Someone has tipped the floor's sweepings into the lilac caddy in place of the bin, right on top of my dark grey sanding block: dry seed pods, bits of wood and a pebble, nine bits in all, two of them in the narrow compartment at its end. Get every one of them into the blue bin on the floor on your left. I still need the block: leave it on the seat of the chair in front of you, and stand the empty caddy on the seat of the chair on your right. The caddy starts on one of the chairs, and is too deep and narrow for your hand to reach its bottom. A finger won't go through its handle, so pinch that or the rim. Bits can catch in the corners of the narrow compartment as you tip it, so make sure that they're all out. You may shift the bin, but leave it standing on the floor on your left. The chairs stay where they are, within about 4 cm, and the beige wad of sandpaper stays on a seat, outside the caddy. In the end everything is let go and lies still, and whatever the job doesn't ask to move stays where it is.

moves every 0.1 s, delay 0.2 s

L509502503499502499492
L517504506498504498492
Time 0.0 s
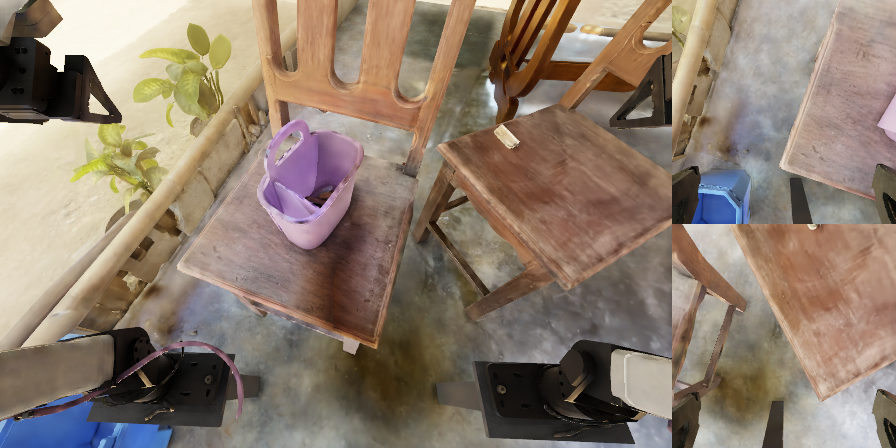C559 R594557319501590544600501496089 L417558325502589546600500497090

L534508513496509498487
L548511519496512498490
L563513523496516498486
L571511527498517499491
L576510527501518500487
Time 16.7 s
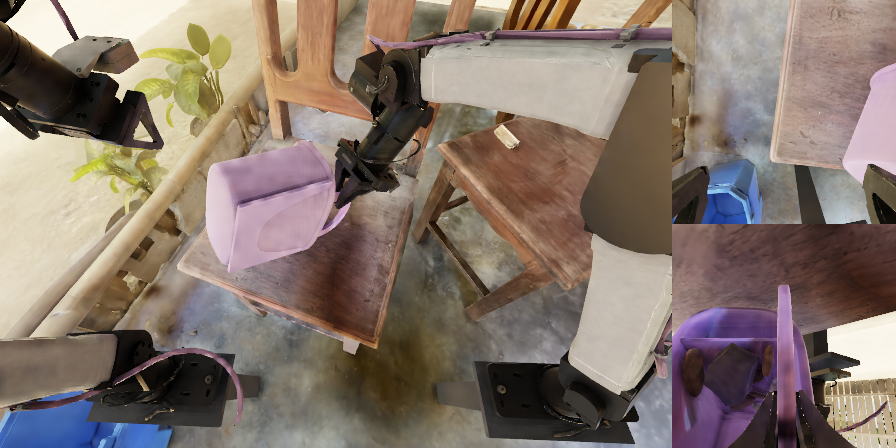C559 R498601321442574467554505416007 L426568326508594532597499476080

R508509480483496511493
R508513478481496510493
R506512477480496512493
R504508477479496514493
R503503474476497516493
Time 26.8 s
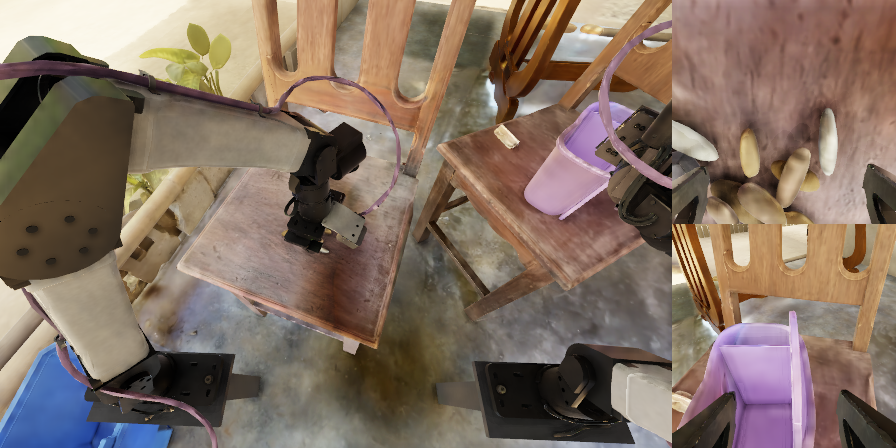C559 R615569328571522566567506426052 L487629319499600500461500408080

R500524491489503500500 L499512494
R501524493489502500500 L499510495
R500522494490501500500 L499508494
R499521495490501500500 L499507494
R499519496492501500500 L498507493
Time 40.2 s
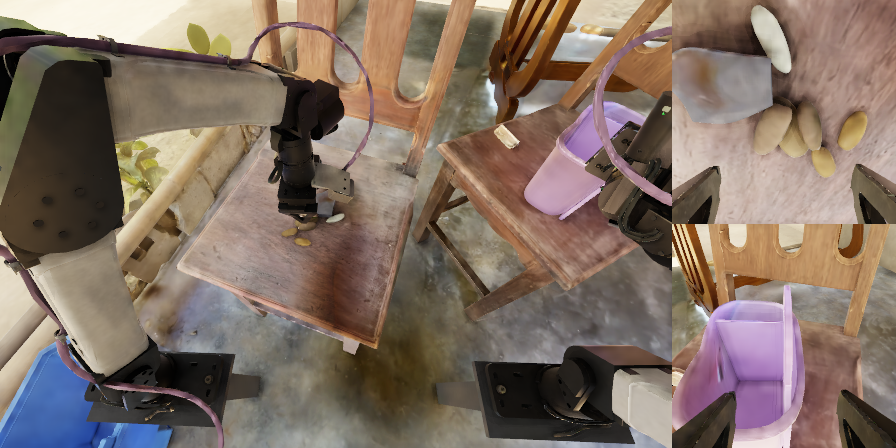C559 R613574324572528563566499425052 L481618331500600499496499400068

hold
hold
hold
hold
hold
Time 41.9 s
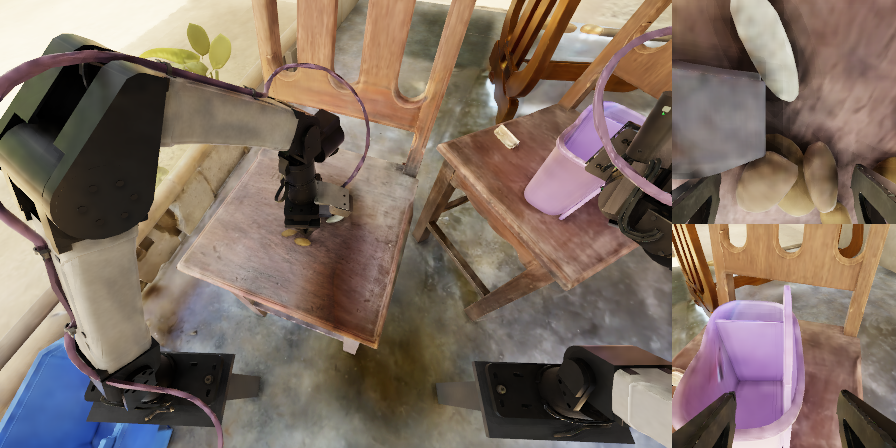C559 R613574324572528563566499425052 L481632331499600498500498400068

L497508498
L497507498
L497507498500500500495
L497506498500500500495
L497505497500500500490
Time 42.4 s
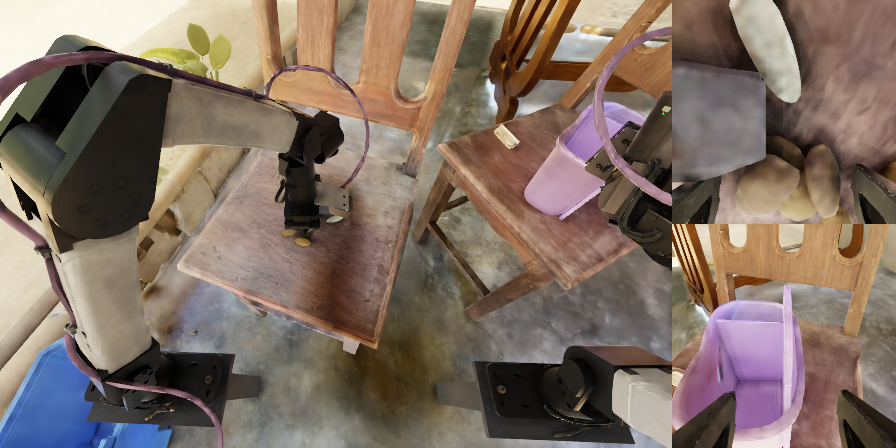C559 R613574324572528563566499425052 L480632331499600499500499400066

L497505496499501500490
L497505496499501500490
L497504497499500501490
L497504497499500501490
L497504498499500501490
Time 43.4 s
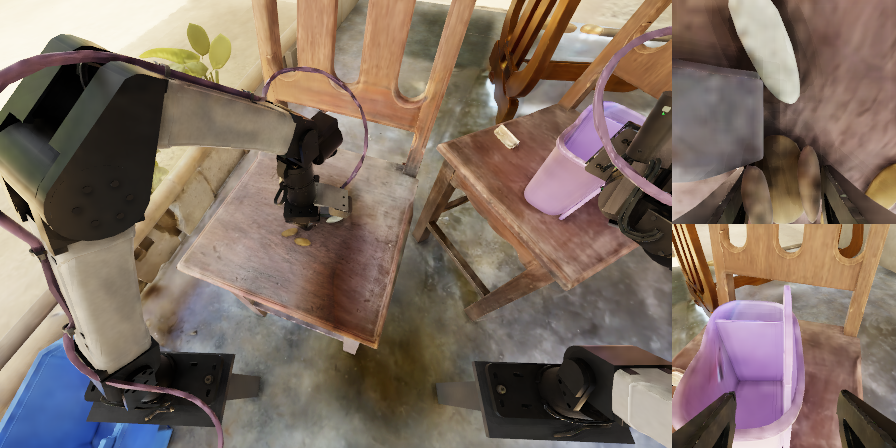C559 R613574324572528563566499425052 L480633331500600500500500400033

L497502499499500501490
L497502499499500502495
L497502499499500502495
L494494494497500503495
L491486490495500504505
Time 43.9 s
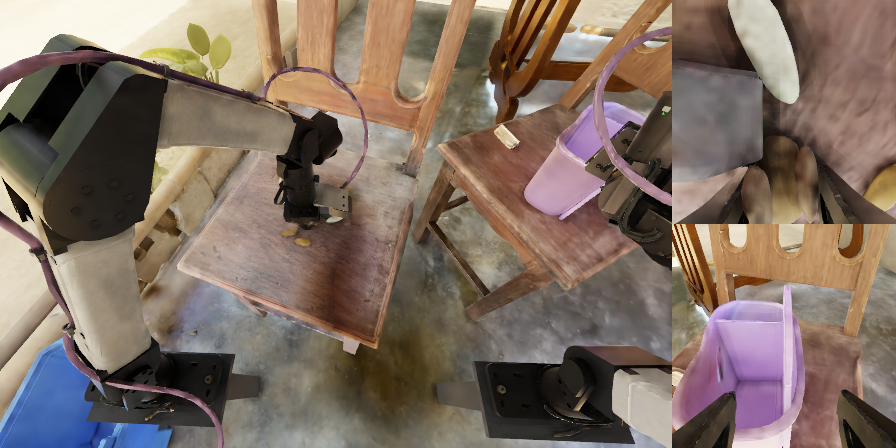C559 R613574324572528563566499425052 L480633331500600500500500400032

L495478496497500502500
L498470500500500501500
L501471504
L505472508504501498500
L506474508504501498500
L506475508504501498500
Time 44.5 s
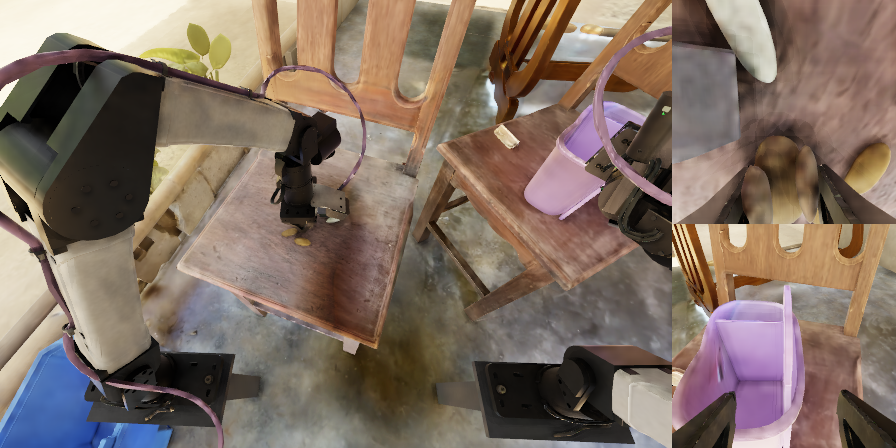C559 R613574324572528563566499425052 L478631329497600495501495400032

L506476509505501497500
L506477509505501497500
L505479508504501497500
L504484506503501498500
L502493502
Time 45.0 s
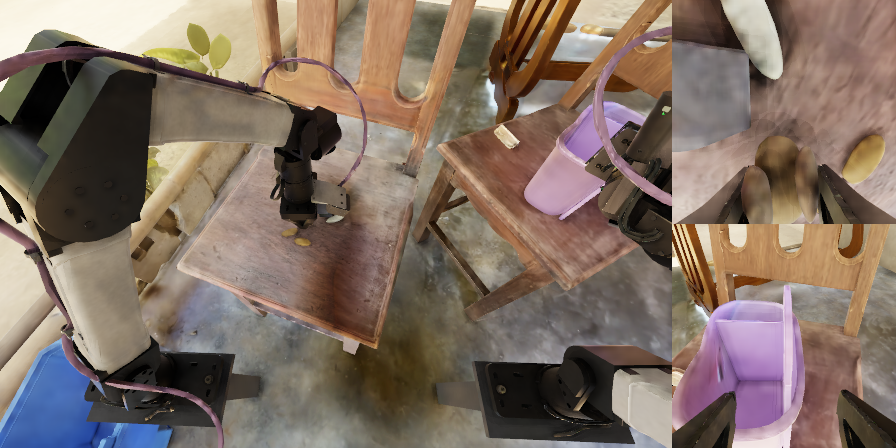C559 R613574324572528563566499425052 L479627330499600498500498400032

hold
L499502498
L499502499
L500502499
L500502499
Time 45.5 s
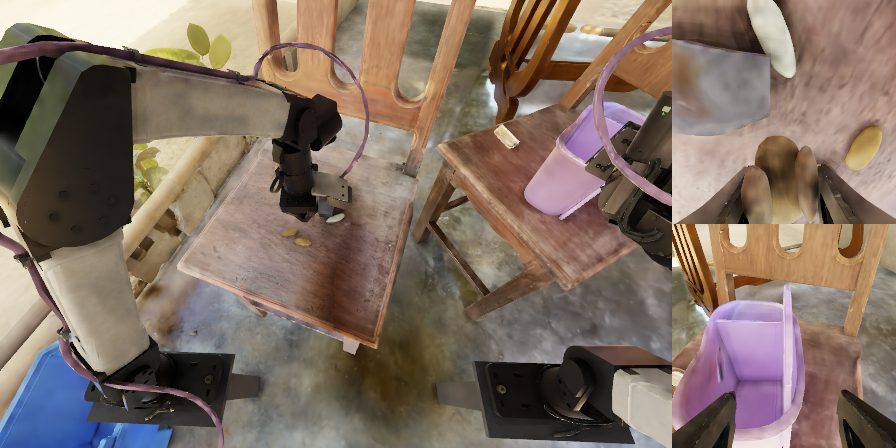C559 R613574324572528563566499425052 L480625331500600499500499400032

L500502499
L500502499
L500502499
L499502499
L499502500
L489499502500497501500
L479496503499494501500
L459492510500487500500
L443486515502482499500
L423486513502475499500
L411489509502472499500
L404495499501469500500
L404498492501468500500
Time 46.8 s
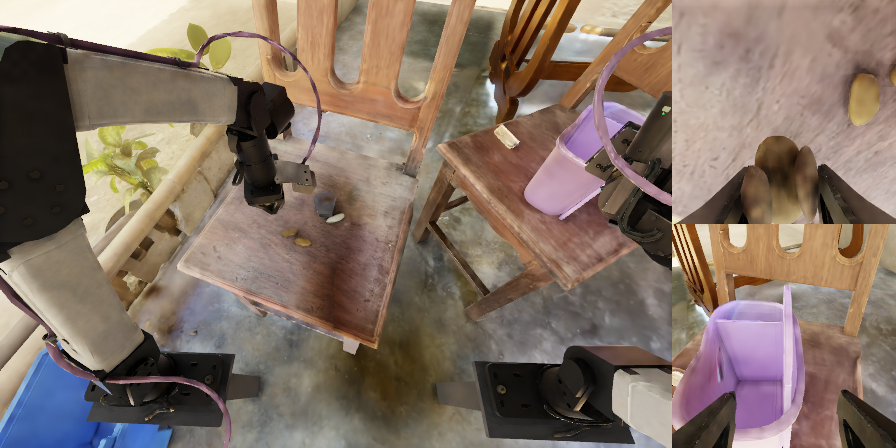C559 R613574324572528563566499425052 L454621335500600498527499404032

L406499483502467500500
L407498479503466500500
L409502473504464501500
L410505470505464501500
L413513463505463502500
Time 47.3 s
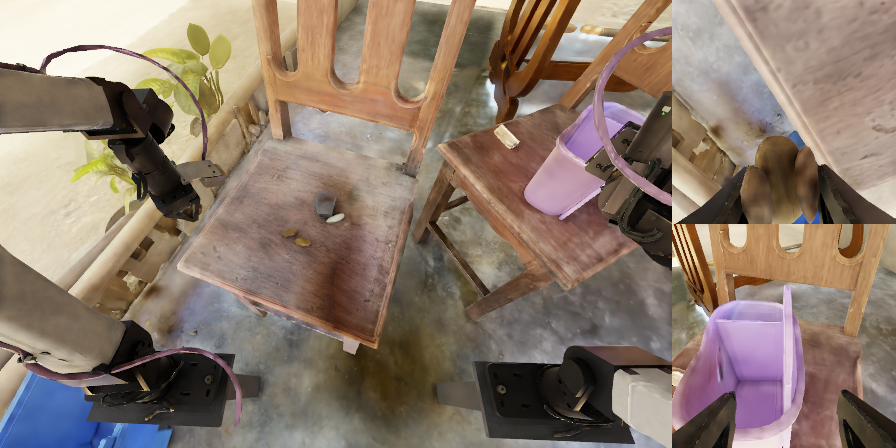C559 R613574324572528563566499425052 L412621326501600498571498430032

L414517458505462502500
L419524453505462503500
L421528450505463504500
L427536444503464503500
L431543439502465502500
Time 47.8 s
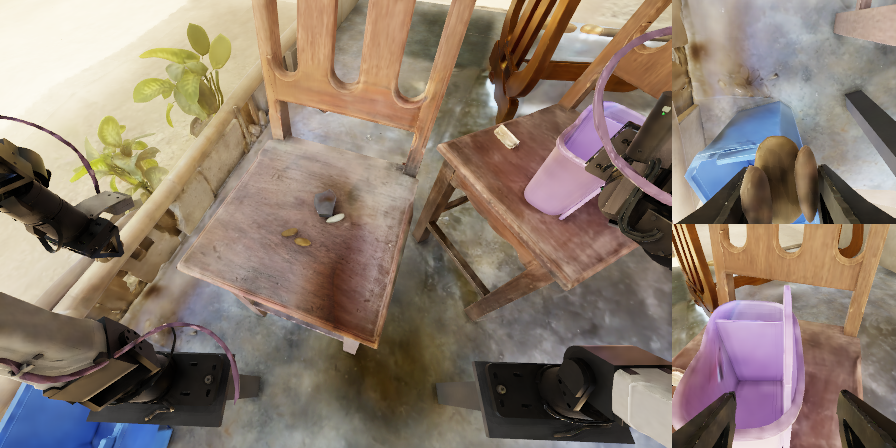C559 R613574324572528563566499425052 L377628305499600501598501480032

L439548432501466502500
L444549429501466502500
L454549426501468502500
L460550424501469502500
L468544431501473502500
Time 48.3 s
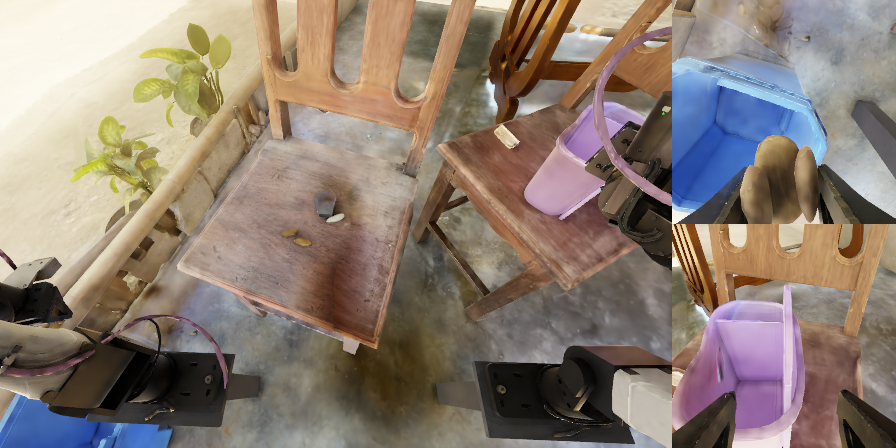C559 R613574324572528563566499425052 L355646273500600500595500533032

L472539439500476502500
L479529456500483502500
L486523467500488501500
L492514483500494501531
L495509493500497501531
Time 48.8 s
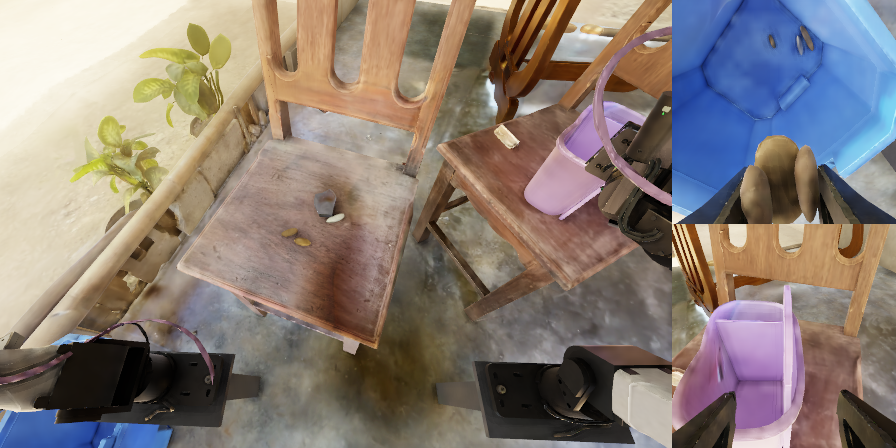C559 R613574324572528563566499425052 L348660249502600500579499561032

L496506499501499501518
L497506500
L498506500
L498506500
L504499510501501498500
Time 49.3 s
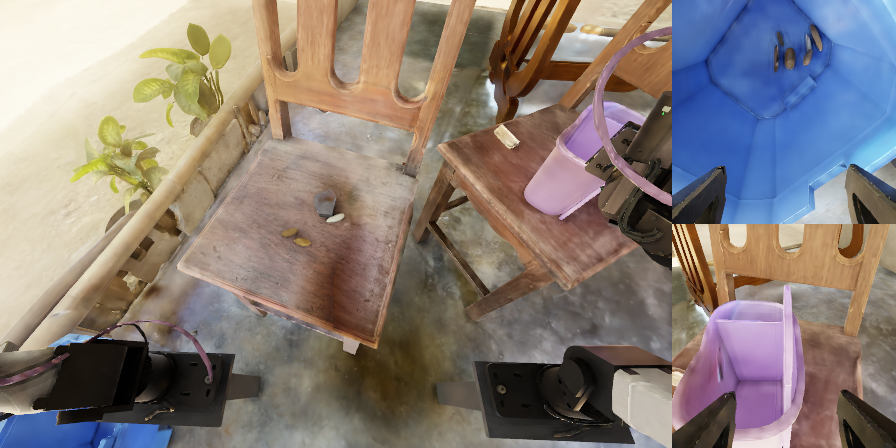C559 R613574324572528563566499425052 L347661247501600500577500564062

L509491519501503496500
L517477538500507495500
L524464553500511495500
L533449568500515496500
L541443573499518496500
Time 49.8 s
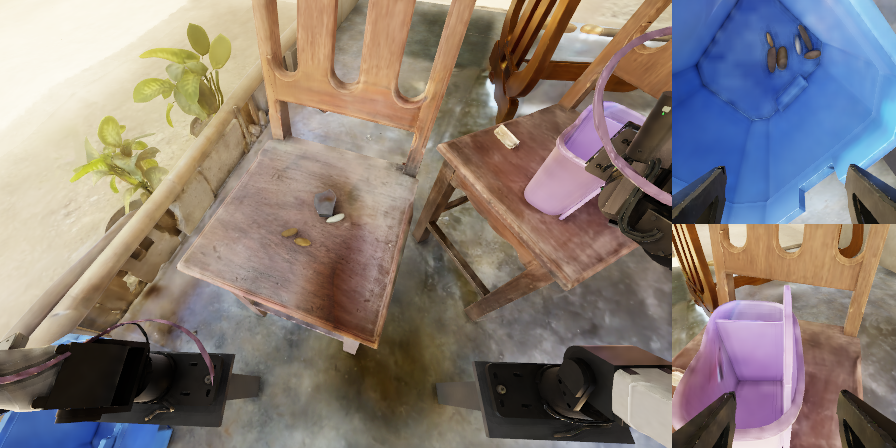C559 R613574324572528563566499425052 L350659256504600500582497557062

L553443573499519496500
L561445570498520495500
L571449564497520495505
L574451560497521495505
L579455555497522497506
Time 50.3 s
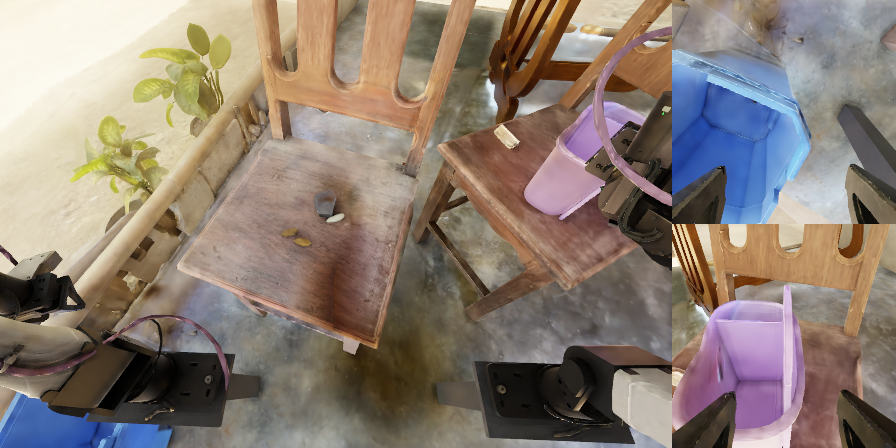C559 R613574324572528563566499425052 L365636289501600499597499525064

L579457553498523498500
L582463551500523500506
L585468549501524501500
L592478540501524500506
L596484533501524500500
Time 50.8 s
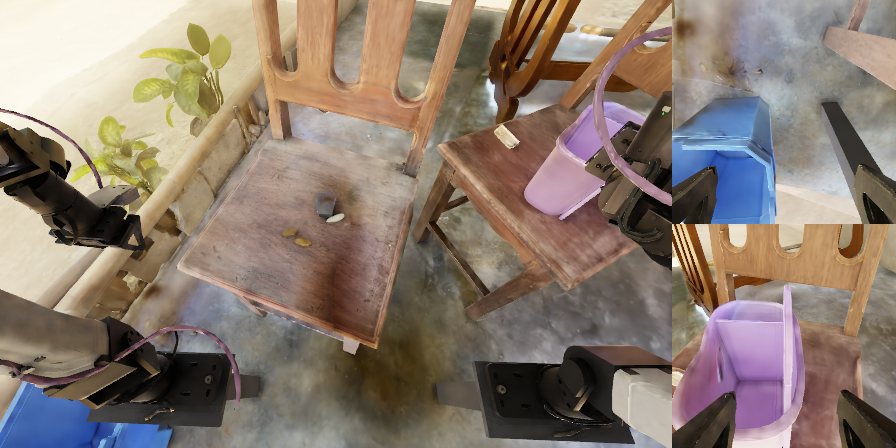C559 R613574324572528563566499425052 L398622316501600498598499482073

L599490521500523500500
L600494514499523500500
L601498502498523500500
L600499494498522500500
L588498486499519500500
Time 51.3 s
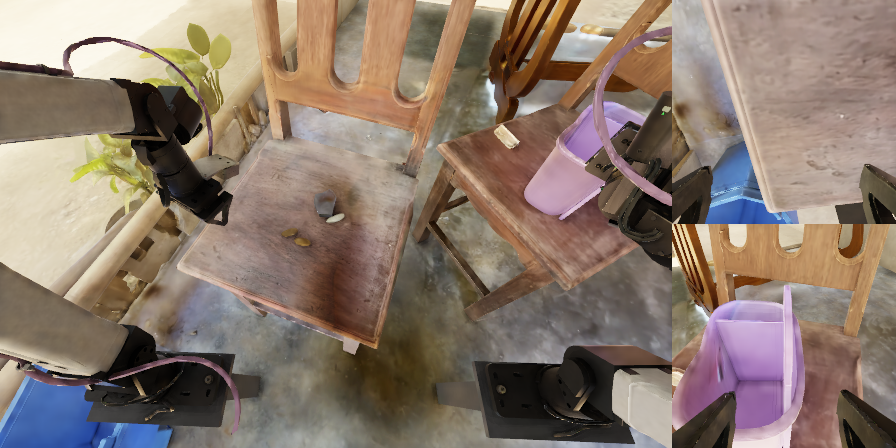C559 R613574324572528563566499425052 L441619327500600500581500442077

L577497482499517500500
L555497482499512500500
L540497485499508500500
L520498491499503500500
L508498495
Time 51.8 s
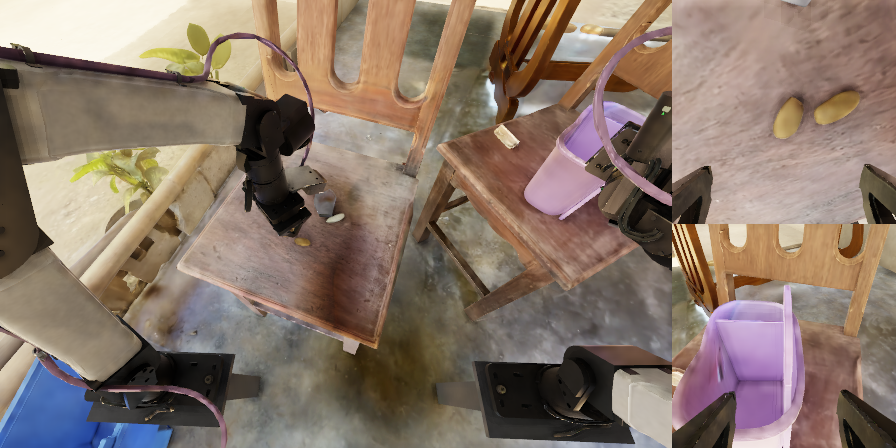C559 R613574324572528563566499425052 L473619322500600500561500421077

L501498497
L501498498
L501498498
L501498498
L500498498
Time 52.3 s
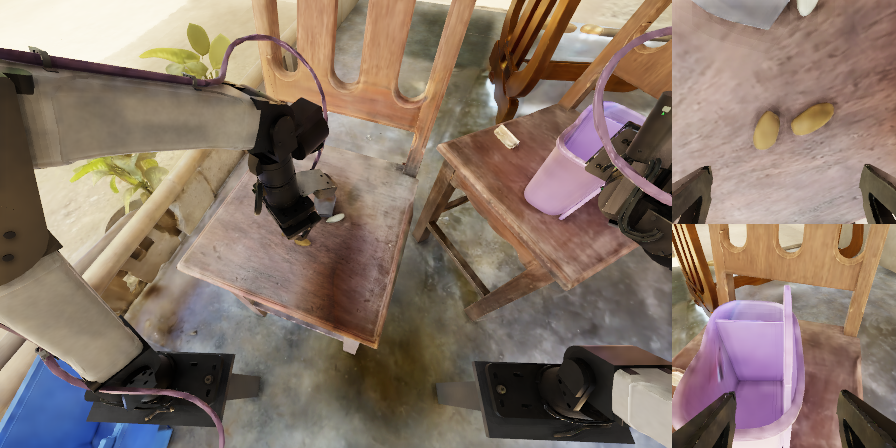C559 R613574324572528563566499425052 L474619321500600500560500420077

hold
hold
hold
hold
hold
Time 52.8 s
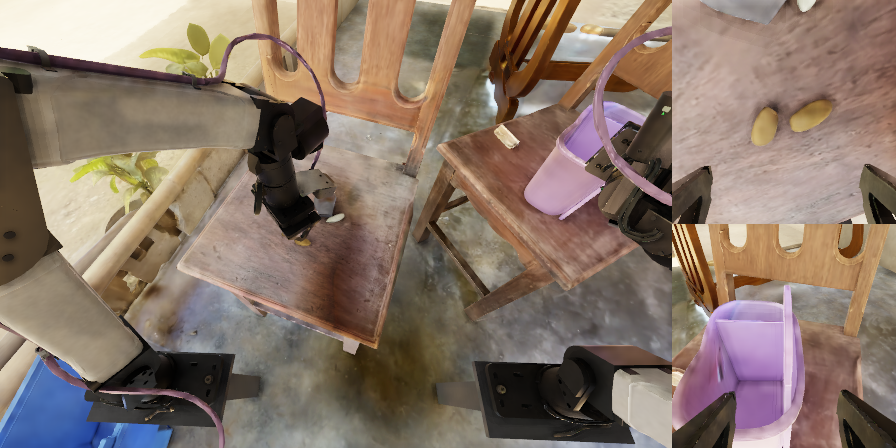C559 R613574324572528563566499425052 L474619320499600499561500421077

L504509505502500498500
L508518509505500497500
L507528507504500498500
L502537501
L497536495499500501500
L495532492498501502500
L497523496
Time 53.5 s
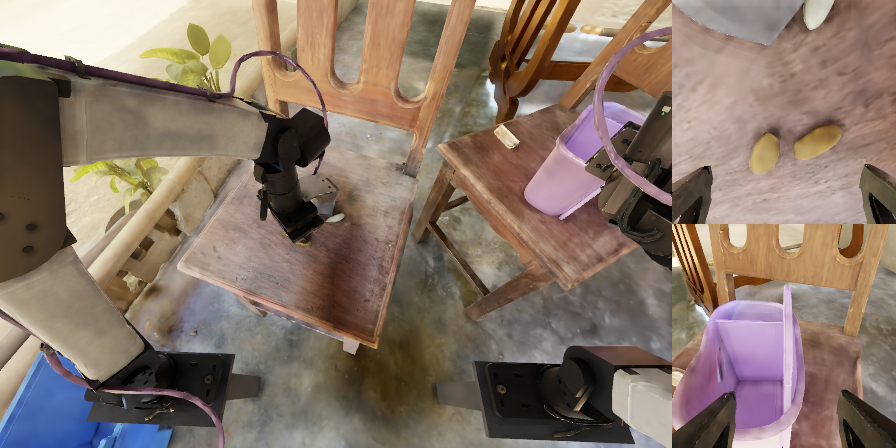C559 R613574324572528563566499425052 L475627321500600500562500421077

L498517497
L499513498
L499511498
L498510497
L497509496
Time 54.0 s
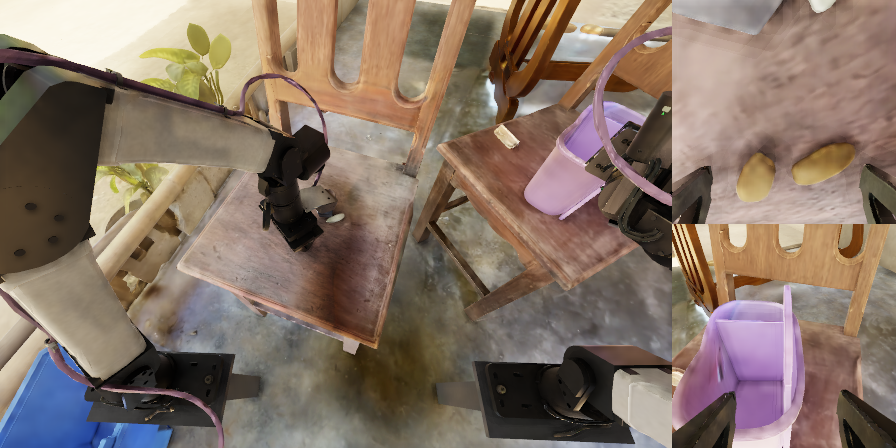C559 R613574324572528563566499425052 L475631321500600500562500421077

L497508495
L496508495
L497506496499501501495
L497505496499501501495
L498505496499500501490
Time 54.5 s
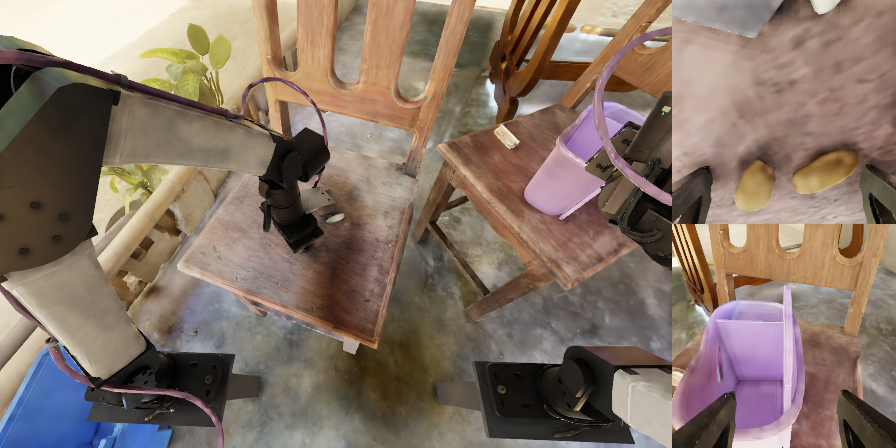C559 R613574324572528563566499425052 L475632321500600500562500421075

L498505496499500501490
L497504496499500501490
L497504496498500501490
L497504496498501502490
L497505496498501502490
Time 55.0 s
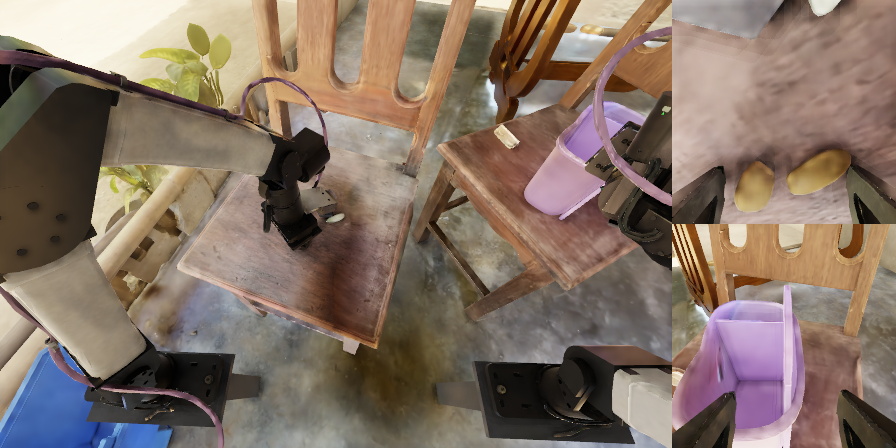C559 R613574324572528563566499425052 L475632321501600500562500421059

L497504497499500502490
L497504497499500501490
L497504497499500501490
L497502497499500501490
L498501497499500501490
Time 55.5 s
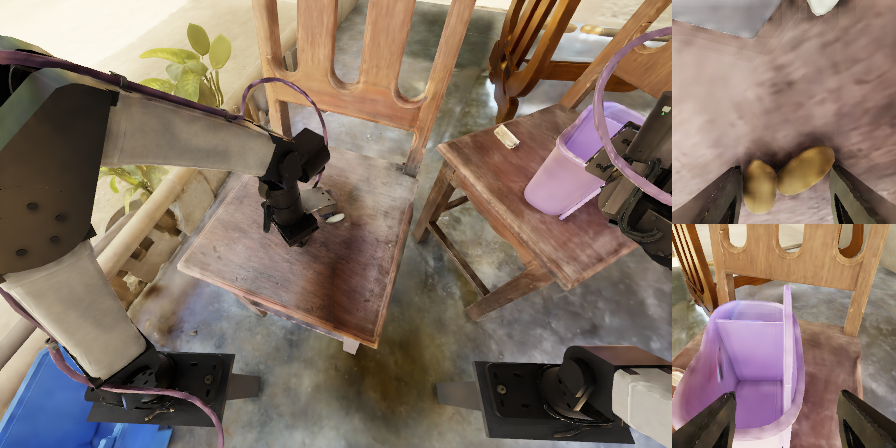C559 R613574324572528563566499425052 L475632321501600500561500421042

L498501498499500501490
L498501498499500501495
L497501498499500501495
L494493493497500503495
L490485488494500505505
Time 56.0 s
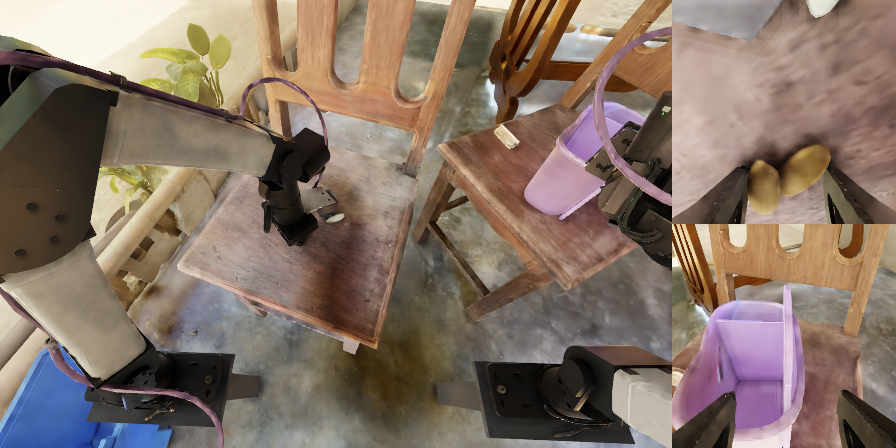C559 R613574324572528563566499425052 L475632321501600500561500421039

L494477493497500503500
L498469498499500501500
L504470507503500498505
L508471512505500496500
L507475511506500496505
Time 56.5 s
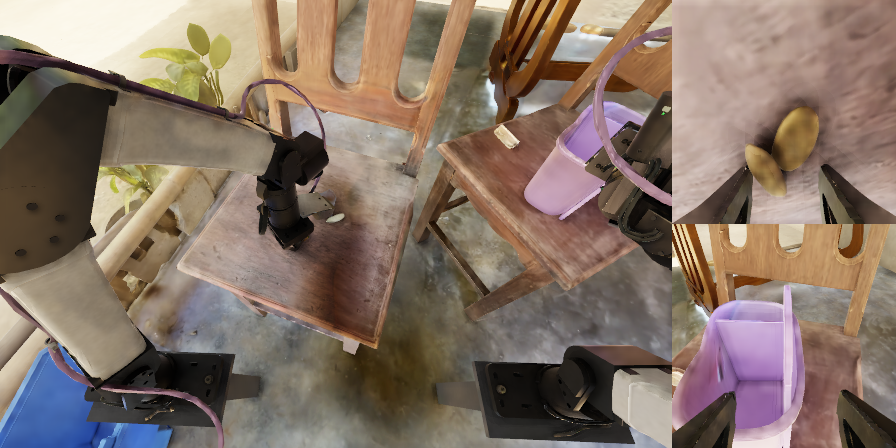C559 R613574324572528563566499425052 L472631317496600494561498421032

L506478510505500497505
L506478510505500497500
L506478510505500497505
L506481510505500497500
L504488506504500498505
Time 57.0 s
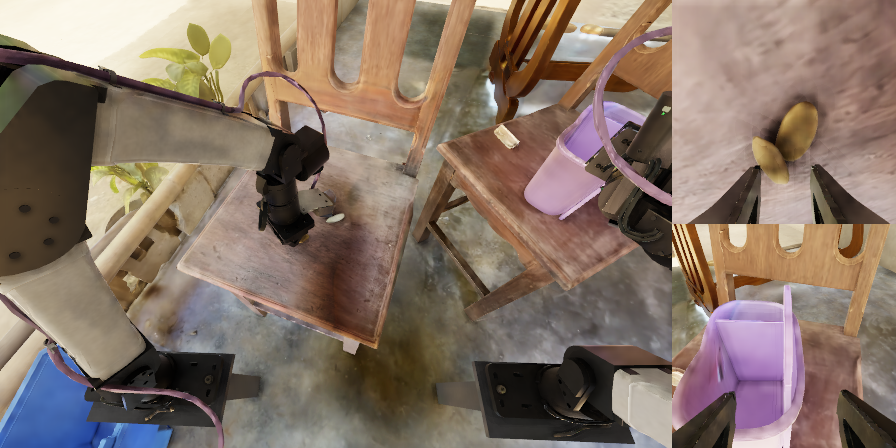C559 R613574324572528563566499425052 L473628319498600496561498421024

L500497502
L499501500500500501505
L499502499
L500502500500500500505
hold
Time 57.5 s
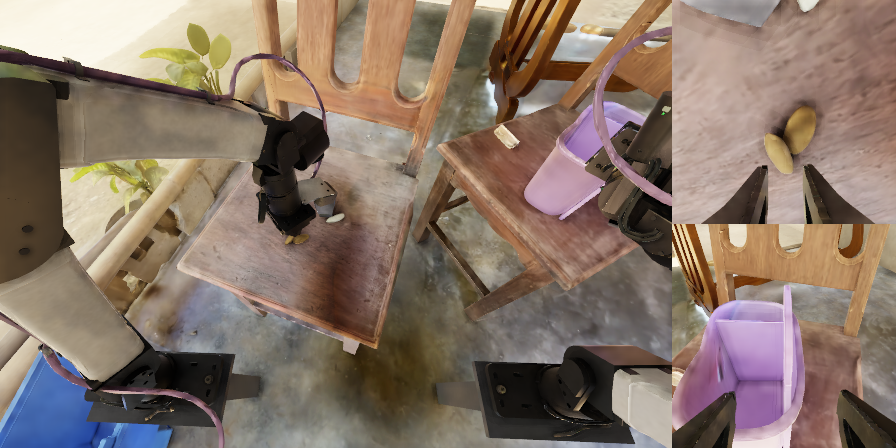C559 R613574324572528563566499425052 L474624320500600499561499421016

L500502500500500500505
hold
L500502500500500500505
hold
L500502500500500500505
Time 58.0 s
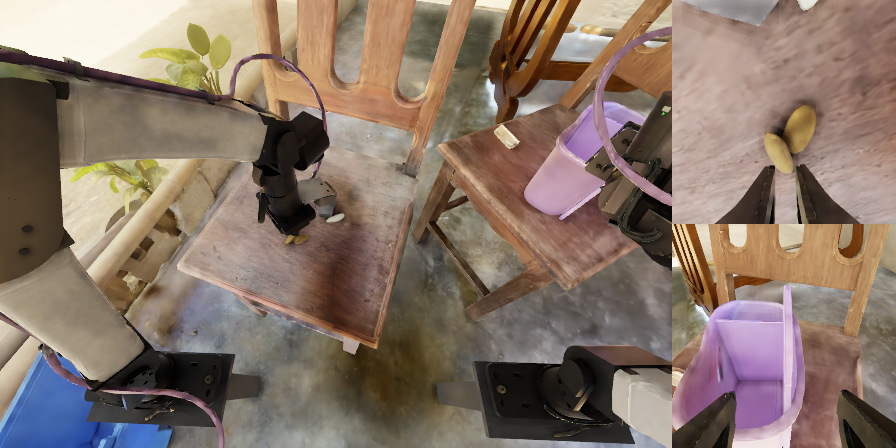C559 R613574324572528563566499425052 L474624320500600499561499421009

hold
L499502499499500500505
L499502499
L499502499499500500505
hold
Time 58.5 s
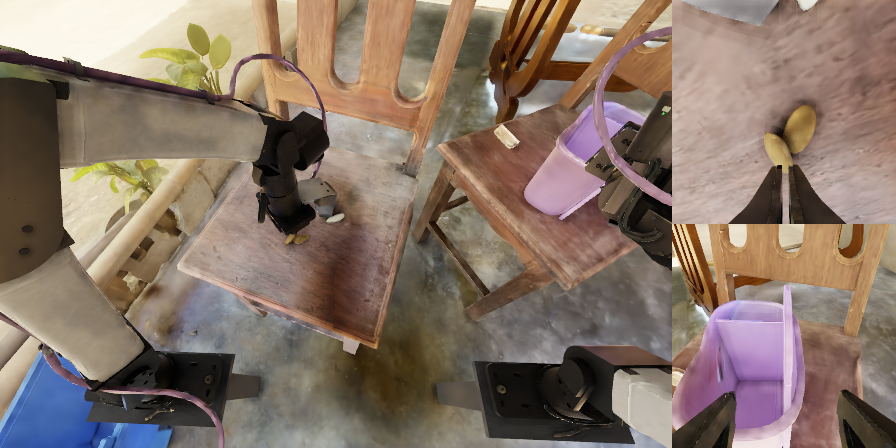C559 R613574324572528563566499425052 L474624320500600499561499421001

L499501499500500501505
hold
L496494495497500502540
L493486490495500503540
L497479496498500501540
L503472505502500499528
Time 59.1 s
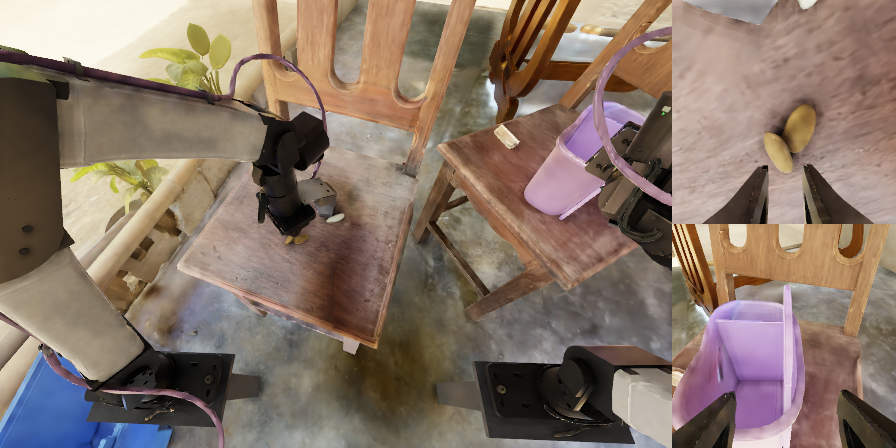C559 R613574324572528563566499425052 L474624319499600497561499421039

L506474508504500497519
L505479507504500497506
L502485503
L501488502
L502488503
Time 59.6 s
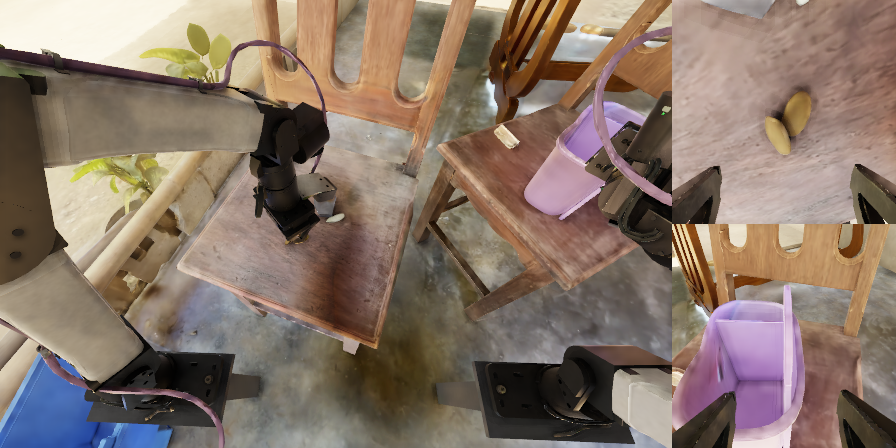C559 R613574324572528563566499425052 L474620320499600497561499421067

L502488503
L502489503
L502492503
L501496501
hold
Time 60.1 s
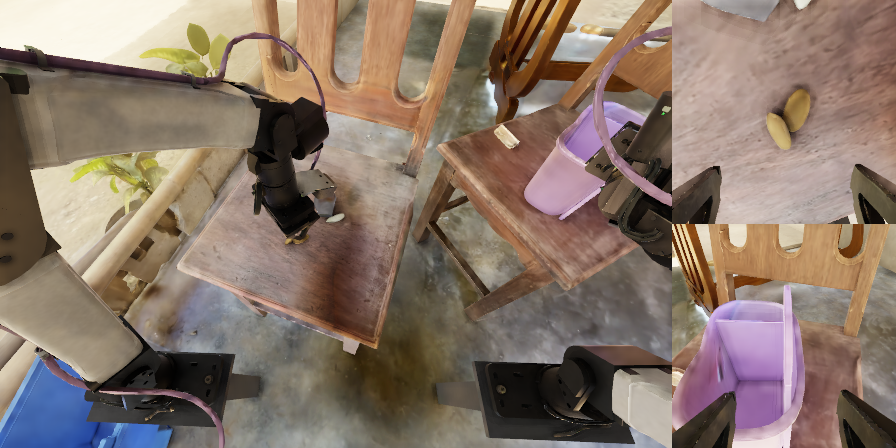C559 R613574324572528563566499425052 L474617320500600499561499421067

hold
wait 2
L505506503501510499495
L509510506503521499495
L514517508503523498490
L517525507503522498490
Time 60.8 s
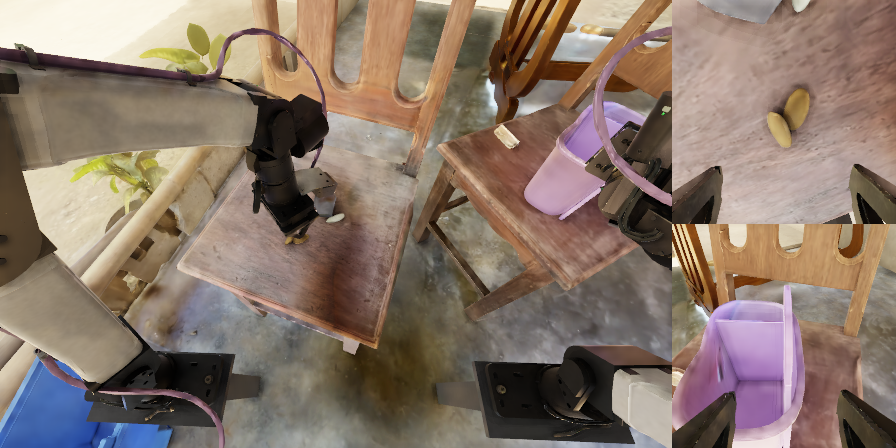C559 R613574324572528563566499425052 L475617320500600499558499419064

L512535503501515500490
L506541500500510501493
L498542494497505503500
L494539490496503504500
L496531492496502503500
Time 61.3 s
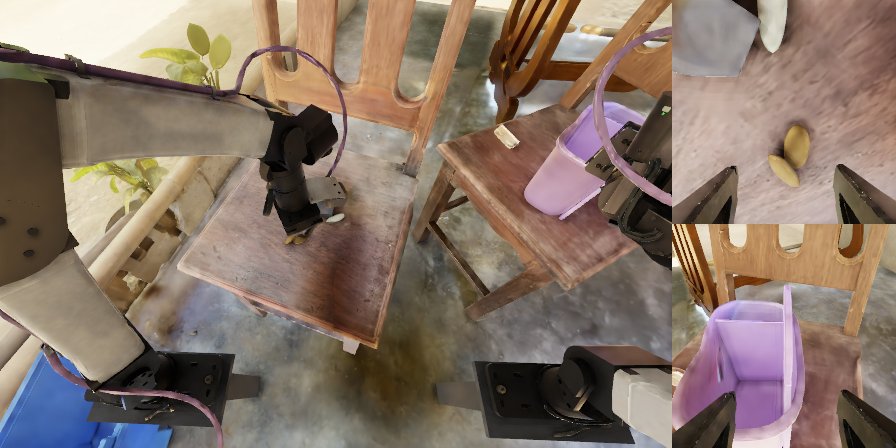C559 R613574324572528563566499425052 L478625322502600502541501409049

L497525494497501502500
L498520495
L497519495
L496518494498501502500
L496517494498501502500
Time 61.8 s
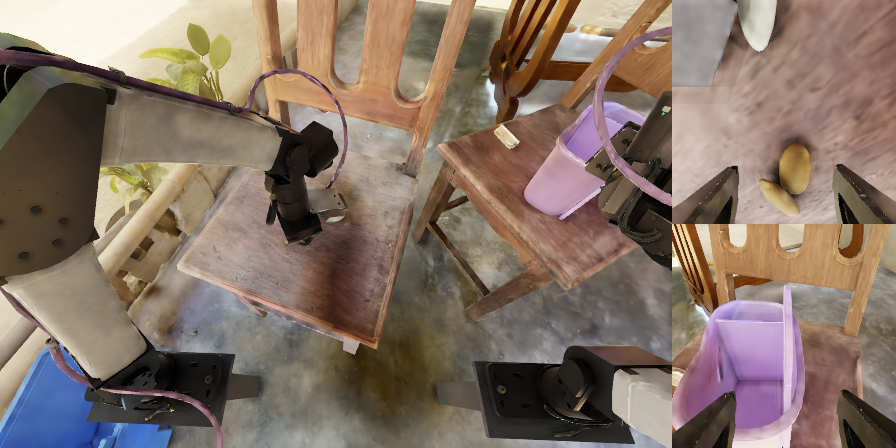C559 R613574324572528563566499425052 L478630321501600501540500408049

L496516493497501502500
L496515493497501503500
L496515493497501503495
L496515493497501503495
L496512493497501502490
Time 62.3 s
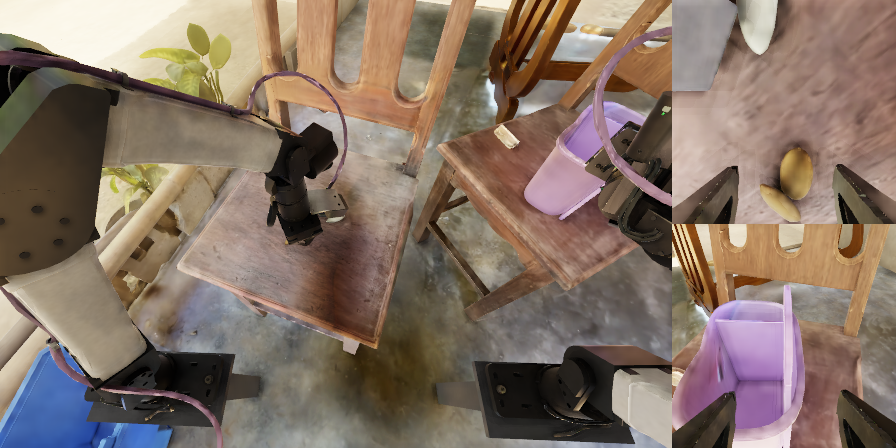C559 R613574324572528563566499425052 L478631321501600501540500408046

L497507496498501501490
L497506496499500501490
L497505497499500501490
L497505497499500501490
L497504496498500501490
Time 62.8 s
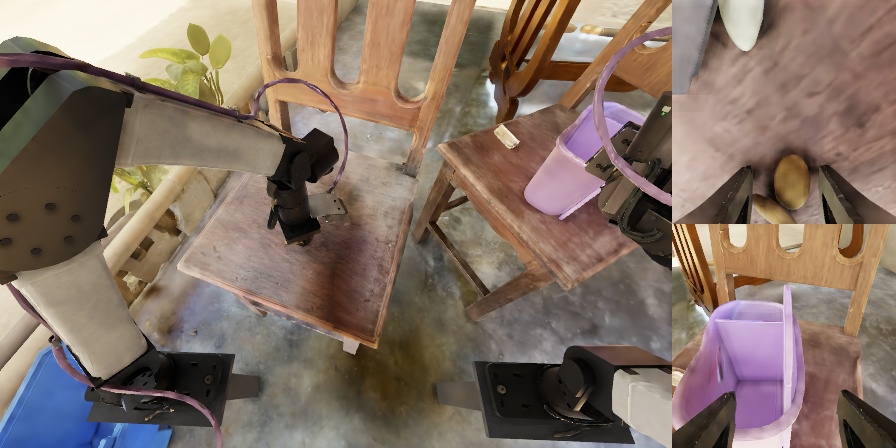C559 R613574324572528563566499425052 L478632321500600500539500408030

L498503496499500501490
L497504496499500502490
L497504497499500502491
L497504497498500501492
L497503497498500501495
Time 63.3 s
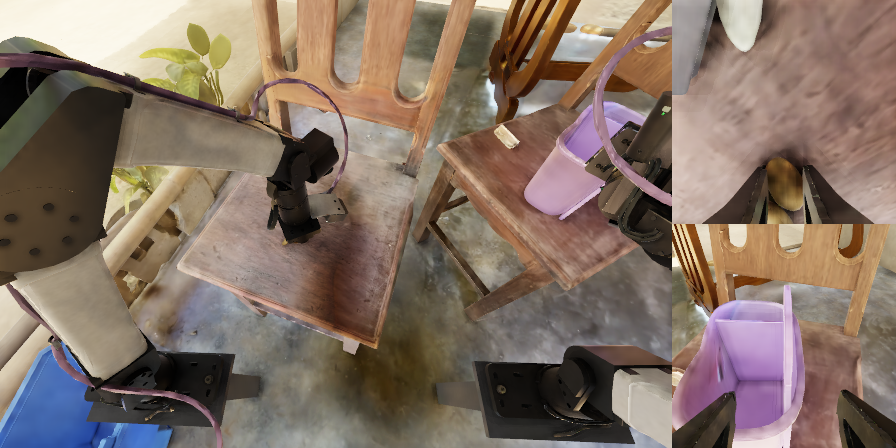C559 R613574324572528563566499425052 L478632321501600500539500408017

L497503496498500501495
L494495493497500503505
L490487489495500504500
L494479493497500503500
L499471499499499500500
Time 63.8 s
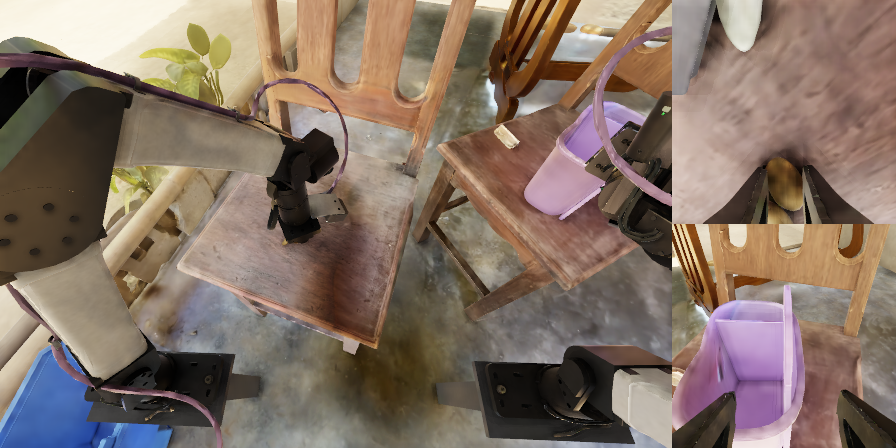C559 R613574324572528563566499425052 L478632320500600499539499408017

L503472504
L507474508504499497500
L506477508505499497500
L506478508504499497500
L507479509505499496500
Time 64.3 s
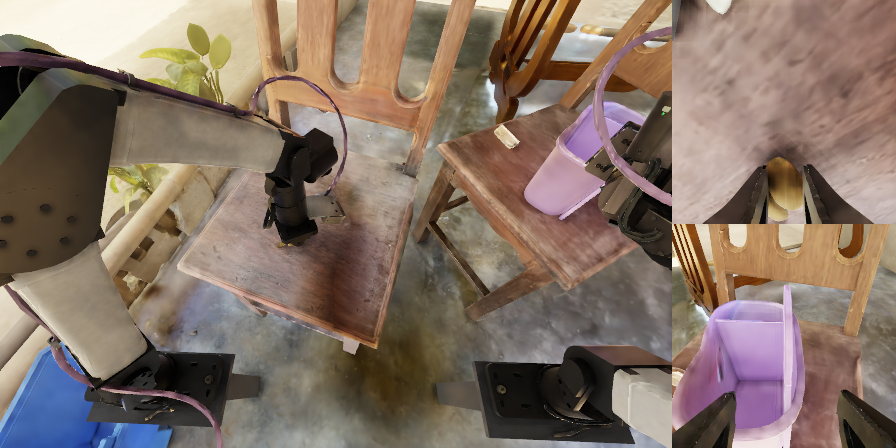C559 R613574324572528563566499425052 L476631318496600495539496408017

L507479509505499496500
L507482508504500496500
L504489505503500498500
L501497501
L499501499
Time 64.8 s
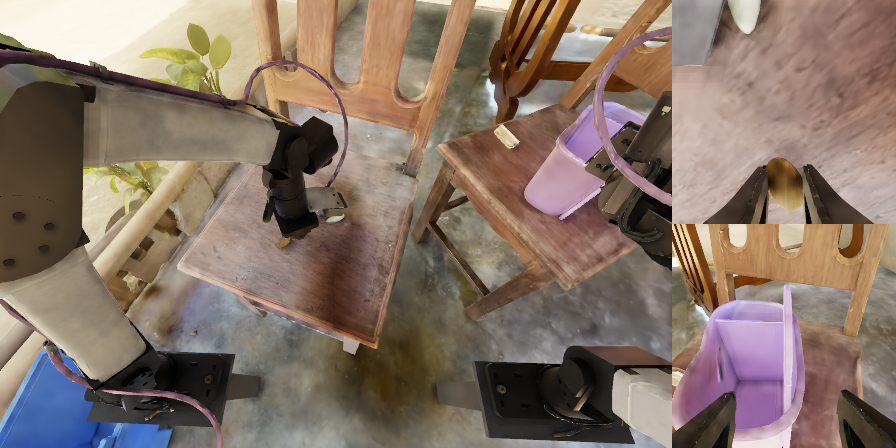C559 R613574324572528563566499425052 L478625320500600499539499408017

hold
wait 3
L490498502499497501500
L480494503498494501500
L461489512499488500500
L446484520501483499500
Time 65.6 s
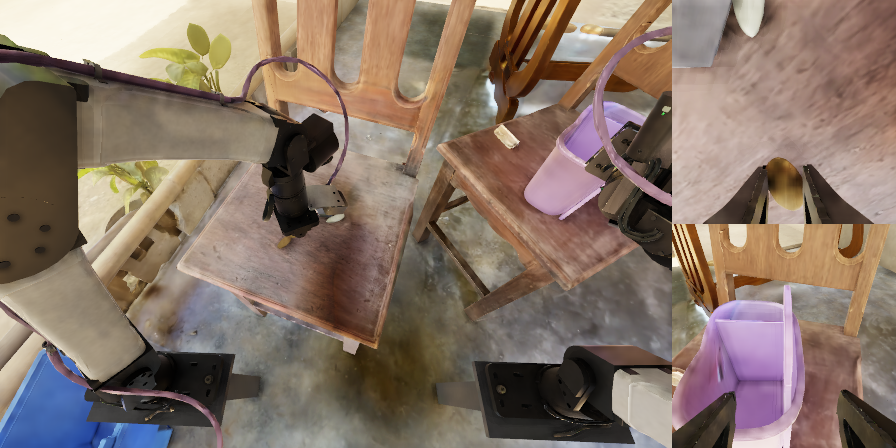C559 R613574324572528563566499425052 L477625320499600498539499408017

L425488519501476499500
L412495513499473500500
L404501502497471500500
L402503495497470500500
L404503485499469500500
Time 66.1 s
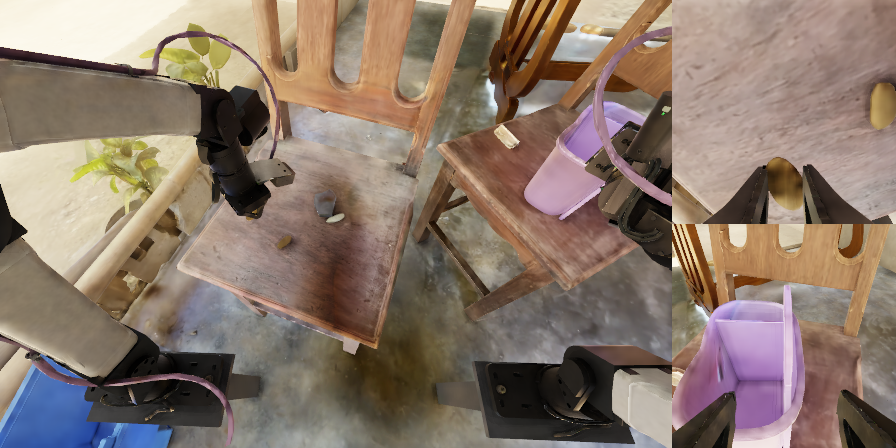C559 R613574324572528563566499425052 L446620329500600501570500429017

L405503480500468500500
L407506475502468500500
L408509473503467500500
L412516466503467501500
L414521461504467502500
